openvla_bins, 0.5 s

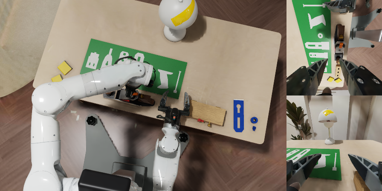R 157 -11 1359, 18 -93 33, 98 18 -2, 85. L -59 -53 1263, -15 13 98, -25 95 -17, 32. Camera 1413, -1 -21 -98

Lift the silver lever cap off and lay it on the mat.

128 128 128 128 128 128 255 145 148 130 124 126 127 97
